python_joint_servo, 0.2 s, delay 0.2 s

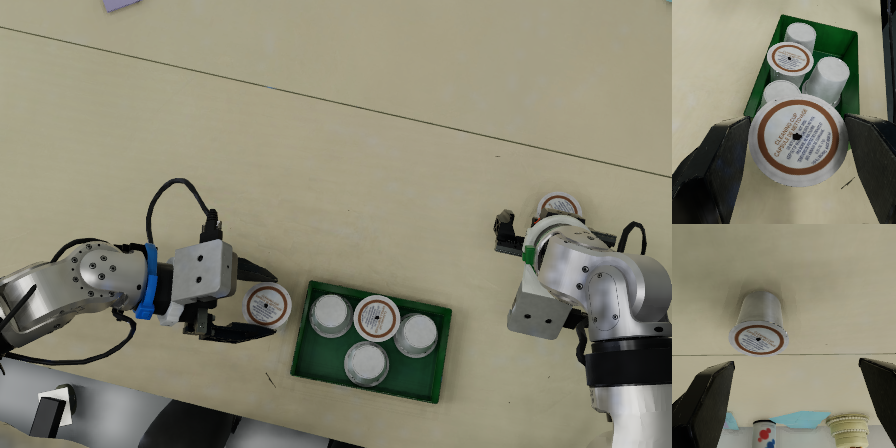R joints -83 -61 68 25 -56 -60 38, 371 -187 98, 42 2 -91, -8 100 -2, 73. L joints -16 77 -24 -35 -64 26 -31, 205 63 108, 20 -85 -49, -94 -31 16, 51. Camera 133 -35 846, 23 7 -97, 31 -95 0
right.servo_j([-1.446, -1.059, 1.180, 0.434, -0.975, -1.054, 0.659])
right.gripper.move(0.073)
left.servo_j([-0.286, 1.337, -0.413, -0.604, -1.114, 0.453, -0.544])
left.gripper.move(0.051)

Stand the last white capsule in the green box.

right.servo_j([-1.456, -1.022, 1.174, 0.532, -0.944, -1.006, 0.721])
right.gripper.move(0.072)
left.servo_j([-0.517, 1.193, -0.536, -0.647, -1.041, 0.579, -0.582])
left.gripper.move(0.040)
